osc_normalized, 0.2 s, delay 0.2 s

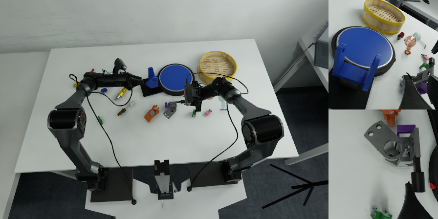R 319 -130 121, 24 51 -83, 96 1 29, 33. L 401 89 190, 24 -88 -40, -86 -38 34, 20. Camera -144 -4 924, 46 -1 -89, -6 -100 -1

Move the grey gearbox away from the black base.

[0.006, 0.017, -0.030, 0.000, 0.000, 0.000, 0.37, 0.000, 0.000, 0.000, 0.000, 0.000, 0.000, 0.57]
